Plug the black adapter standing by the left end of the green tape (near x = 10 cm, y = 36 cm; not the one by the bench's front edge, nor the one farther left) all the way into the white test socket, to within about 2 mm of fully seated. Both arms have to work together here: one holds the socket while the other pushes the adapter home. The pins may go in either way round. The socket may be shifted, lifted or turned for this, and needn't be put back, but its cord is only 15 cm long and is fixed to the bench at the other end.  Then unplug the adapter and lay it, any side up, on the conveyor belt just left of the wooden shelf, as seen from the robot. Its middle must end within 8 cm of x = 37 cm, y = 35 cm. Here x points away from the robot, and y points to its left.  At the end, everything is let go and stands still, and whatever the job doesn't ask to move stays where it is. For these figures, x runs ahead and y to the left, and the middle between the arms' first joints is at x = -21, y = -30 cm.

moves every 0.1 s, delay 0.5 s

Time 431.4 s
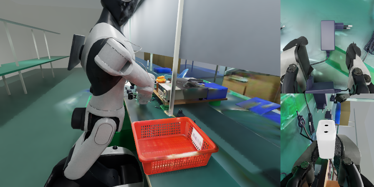C519 R497606574486516598498401516021e507551447 L488609632557568546563500422050e394545553

L505518502
L503507501500500500460
L501503499499500500460
L500500499500500500467
L500500499500500500471
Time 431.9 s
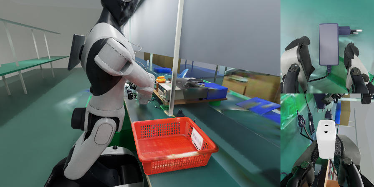C519 R497606574486516598498401516021e507551447 L491622635557569545562500422047e400549556

L500500499500500500471
L501500499500500500471
L503482503
L504464506
L507452511
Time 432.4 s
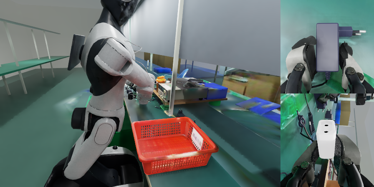C519 R497606574487516598498401516021e507551447 L492624635557569545563500422030e401550557

L507452510
L507452510
L506452510
L506452510
L506452510
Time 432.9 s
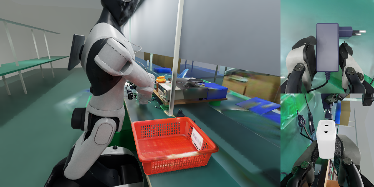C519 R497606574487516598498401516021e507551447 L493613637556570545563500422030e400547559

L504471506
L502488503
hold
hold
hold
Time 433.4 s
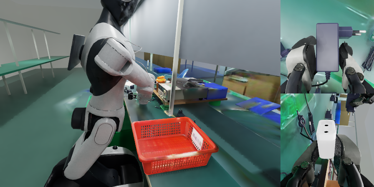C519 R497606574487516598498401516021e507551447 L495591641556570545563500422030e399542562

hold
hold
hold
hold
L499496495496499501490
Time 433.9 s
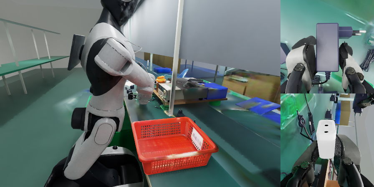C519 R497606574487516598498401516021e507551447 L496588642556569545562500422030e399541564

L498492490493498503490
L496480481487495507490
L494472472481492510490
L494471468479492510490
L492477466478492511490
L490488465477492512490
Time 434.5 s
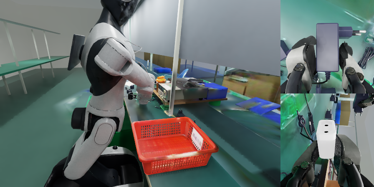C519 R497606574487516598498401516021e507551447 L495587640554573542564497423030e400539565

L489496465478491512490e506469519
L486503464477490512490e503462517
L482506464477491514490
L481509465477491514490
L482510466477491513490
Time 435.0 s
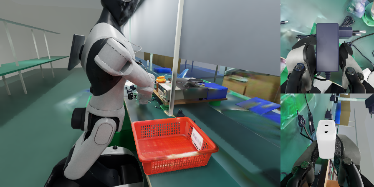C519 R497606574487516598498401516021e507551447 L490576621532594514577482439030e403530574

L480514468477491513490
L479518469478491514490
L479522470479491514490
L479525470478492513490
L478529472478491513490
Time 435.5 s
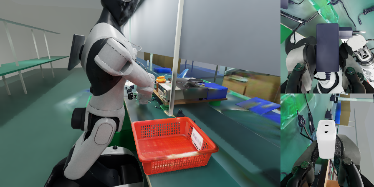C519 R497606574487516598498401516021e507551447 L484578601514596475590477462030e407515581

L478531473479491513490
L481531475481493512490
L484530476483494511490
L493524484491496508490
L501519490498499505490
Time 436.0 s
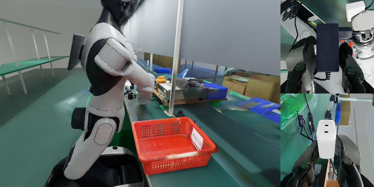C519 R497606574487516598498401516021e507551447 L476588583502579439598486484030e415507586

L506510493
L503506496
L500504499
L499502500
L498501501
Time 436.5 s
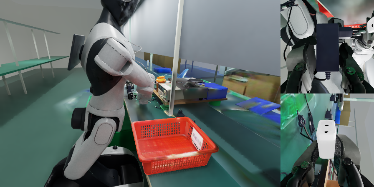C519 R497606574487516598498401516021e507551447 L473600572499562422600496496030e427505590

L498501501
L498501501
L499501501
hold
hold
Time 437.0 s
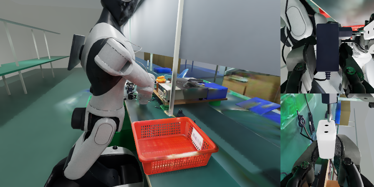C519 R497606574487516598498401516021e507551447 L474601571498562422600497495030e431505591

hold
hold
hold
hold
hold
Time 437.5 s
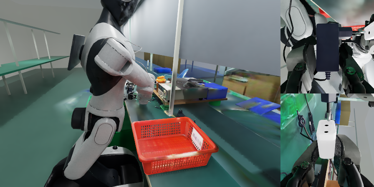C519 R497606574487516598498401516021e507551447 L474601571498562422600497495030e431505591

hold
hold
hold
hold
hold
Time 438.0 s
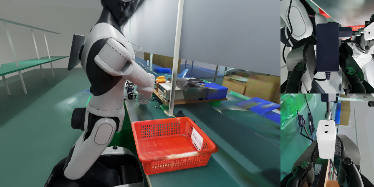C519 R497606574487516598498401516021e507551447 L474601571498562422600497496030e431505591

hold
hold
hold
hold
hold
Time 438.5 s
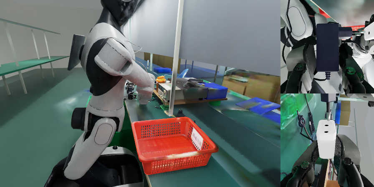C519 R497606574487516598498401516021e507551447 L474601571498562422600497496030e431505591

hold
hold
hold
hold
hold
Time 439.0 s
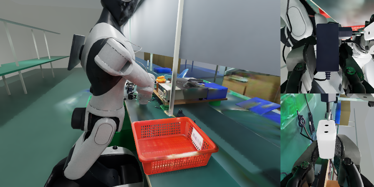C519 R497606574487516598498401516021e507551447 L474601571498562422600497496030e431505591

hold
hold
hold
hold
hold
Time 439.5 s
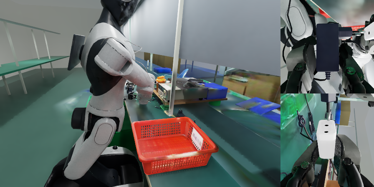C519 R497606574487516598498401516021e507551447 L474601571498562422600497496030e431505591

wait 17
L503500499499498501490
L507501499499496501490
L505501499499497501490
L503500499
L505500499
L505499499
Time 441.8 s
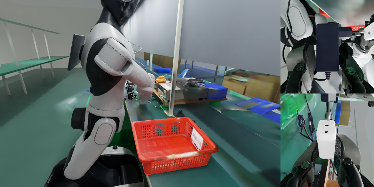C519 R497606574487516598498401516021e507551447 L474601571499562422600498496030e432505591

L505500499
L506500499e511495501
L505500499e512494501
L503499500
L502499500
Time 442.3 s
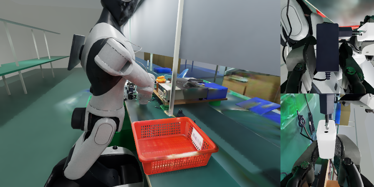C519 R497606574487516598498401516021e507551447 L477602571500562421600498498030e435504591

hold
hold
hold
hold
hold
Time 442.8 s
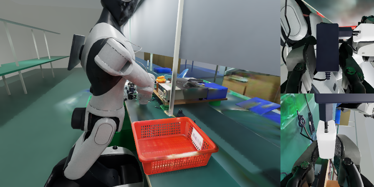C519 R497606574487516598498401516021e507551447 L478602571500562421600499498030e438503592

hold
L503500499
L507500498499500500490
L507500499
L505500500498500500490
L504498499499500499490
L503498498501500500490
L504498499502500499490e499495500
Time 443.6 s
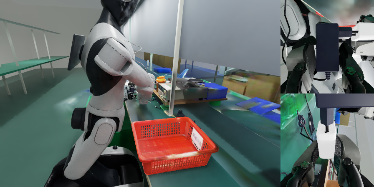C519 R497606574487516598498401516021e507551447 L480601570500561421600498499030e439503592

L504498501502500499490e501495500
L503499500503501499490
L503500498503500499490
L505499498500500499490
L507497499497500499490
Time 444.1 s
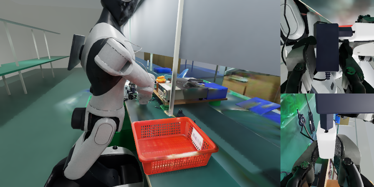C519 R498606574487516598498401516021e507551447 L481602570500561421600499499030e441503592

L506497500
R498499500 L505498500
L505498500
L505498500
L505498500
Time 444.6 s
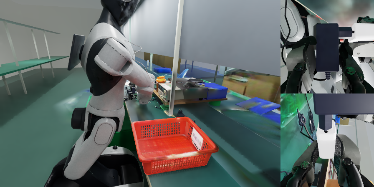C519 R498606574487516598498401516021e507551447 L481602570500562422600499499030e441502592

L505498500
L505498500
L502499500
L502499500
L502499500
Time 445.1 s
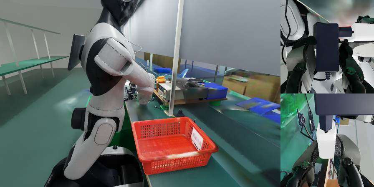C519 R498606574487516598498401516021e507551447 L481602570499562421600500499030e443502592

L502499500
L502499500
L502499500
L502499500
L502499500
L502499500
L502499500
L498499500
L495500500
L489500500
L484501500
R503502500 L481501500
R506503499e498507495 L477502500
R510503499e499508493 L475495508506501498490
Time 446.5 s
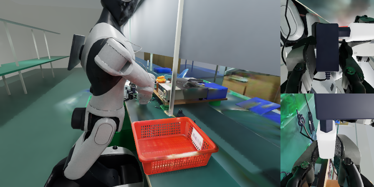C519 R498606574487516598498401516021e507551447 L482601570501562421600498499030e441502592

R514504498499503501490 L475488515512501495490
R504500500 L495480520518500486490e428520471
R499498501 L501480523522501484490
R499499501499502505490 L503483521525503485490
R499500500498503511490 L505485520526503485490
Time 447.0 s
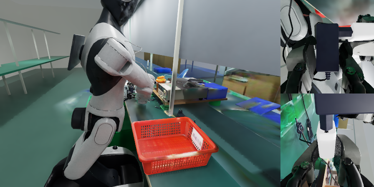C519 R496606574486516598497401516022e506552447 L472601572498564423600499496030e427506589

R498501499497506523490e494516488 L507485520526503484490e465499471
R499502498495509533490e491520485 L506485520526503484490e467501469
R499501498495511540490 L504485520526503485490
R498501499495511541490 L506485520527503485490
R498502499495511540490 L508485520526502485490
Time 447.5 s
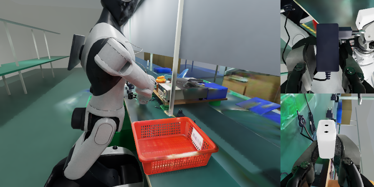C519 R497606574487517598506402518022e506554445 L473592583517587453596475488030e399513575

R497501499495511540490 L510485520526502485490e480523462
R498501498494511541490 L518488524525499485490e489528470
R498501498494511541490 L528490526522497484490
R500502498495512539490 L539494531520494484490
R500503497495513539490 L547497535519491484490
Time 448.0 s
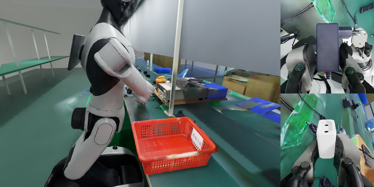C519 R497607573493521598568430520022e502561440 L477585595542591496585459467030e385518560

R500505495495515539490 L553499537518490485490
R500506494494517538490 L556499538518490485490
R500504496497510522490e484508496 L535501520510495491490e523527509
R500500499500503506490e497502498 L512503502e509512501
R501503497498508516490 L522503516507497496490
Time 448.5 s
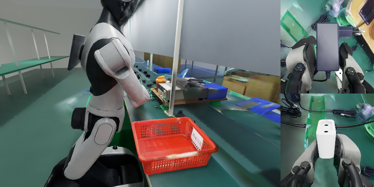C519 R496609572496528596600495506022e495567437 L493579613563569536576453456030e384530552

R502503497498508515490e495503498 L521504516507497496490e518513509
R501501498500503506490e502500498 L511504503e509506505
R502500499e508498499 L501502499e501501501
R504504496497508515490 L522502516507496497490
R503503497497508514490e496502499 L522502516507496497490e520512509
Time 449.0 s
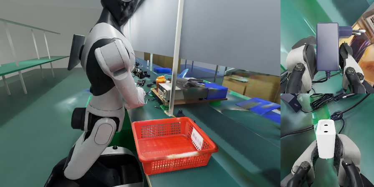C519 R495612571500535594592536486022e489570435 L510578626568549555573450454030e394542557

R501500499500503505490e503500499 L512503503503500499490e510506504
R501503497497508515490 L521511512505501503490
R503504496497508515490e496502499 L519511512505501503490e519502515
R501499499500503506490e503500499 L509504504503500502490e509501507
R503499499e508498499 Le501500500
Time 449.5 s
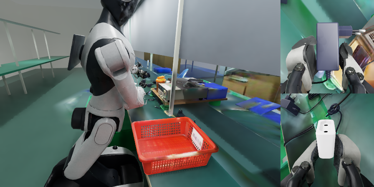C519 R495613570502539592582552476022e488571435 L518579631568542560573449454030e401547561

R504504496497508514490 L520510511505501504490
R503504497498508514490e496501499 L521509511505501503490e521501513
R501503497498508516490 L528520513504505511490
R502502498498505510490e499501500 L519518507502505510490e522493518
R503500499500503504490e504499499 L508505505502502504490e510497507
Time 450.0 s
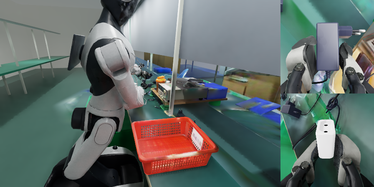C519 R494614569503542591572562470022e488571435 L523581634567541562574453452030e409548566

R503502498499506510490 L518518508502504511490
R504503497498505509490e499501499 L517519507502504511490e524493515
R502501498499504507490 L525522513503506515490
R502501499499504507490 L534536516503509522490
R503501499500503505490 L536534518504510522490
